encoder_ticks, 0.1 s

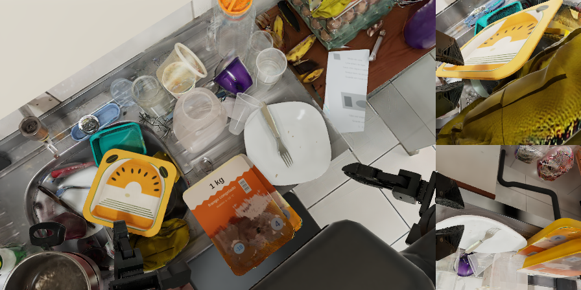R joints 78 -22 -30 -121 80 -34 -21, 120 -300 59, 73 44 -53, 45 28 85, 25. L joints 40 41 -10 -130 -92 13 -36, 336 259 29, 74 -3 -67, -54 55 -63, 24. Camera 217 30 970, 15 -11 -98, -57 -82 0
2933,1797,1706,673,2956,1662,1810,25,2504,2517,1929,570,1007,2197,1635,24

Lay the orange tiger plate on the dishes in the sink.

2933,1797,1706,673,2956,1662,1810,24,2485,2508,1921,584,1010,2194,1635,23
